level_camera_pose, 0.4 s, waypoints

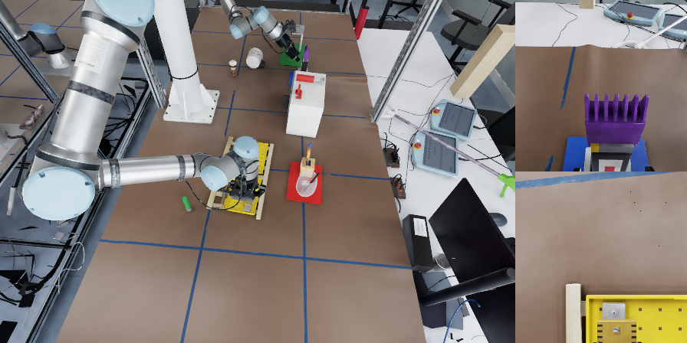R -26 927 520, 0 100 -1, -98 0 18, 34. L 241 857 1398, 71 70 -6, -7 -2 -100, 59. Camera 1014, 1 82 57, 100 -1 0
R494732380500600499402500518034 L560714599571570494493498400059

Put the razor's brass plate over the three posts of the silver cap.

R494738380500600499402500518000
